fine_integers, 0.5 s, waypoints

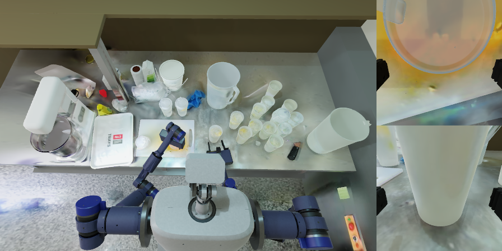R 466 -118 47, 98 18 -9, 18 -98 0, 82. L 447 151 42, 0 0 -100, -37 -93 0, 82. Camera -3 37 1286, 43 2 -90, 2 -100 -1
46574,-11823,4663,-22230,-2023,-20419,8200,44653,15126,4242,-30829,5975,80,8193

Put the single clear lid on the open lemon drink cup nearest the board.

48167,-11468,4604,-22273,-1925,-20434,8200,45008,14988,3302,-30785,6017,89,8193
